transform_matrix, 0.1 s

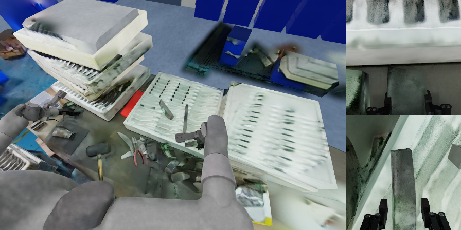R 331 -551 111, 13 10 -99, 98 13 14, 42. L 592 291 29, 54 -29 -79, -47 -88 0, 40. Camera 30 -406 888, 53 0 -85, 1 -100 1
right matrix: -0.144 0.981 0.133 0.331 0.987 0.132 0.097 -0.551 0.077 0.145 -0.986 0.111; gripper: 0.042
left matrix: 0.697 -0.466 0.545 0.592 -0.365 -0.885 -0.290 0.291 0.617 0.003 -0.787 0.029; gripper: 0.040

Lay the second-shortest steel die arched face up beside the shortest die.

right matrix: -0.145 0.981 0.132 0.330 0.986 0.133 0.098 -0.548 0.078 0.144 -0.986 0.107; gripper: 0.000
left matrix: 0.697 -0.474 0.537 0.592 -0.372 -0.880 -0.295 0.288 0.613 0.006 -0.790 0.027; gripper: 0.053
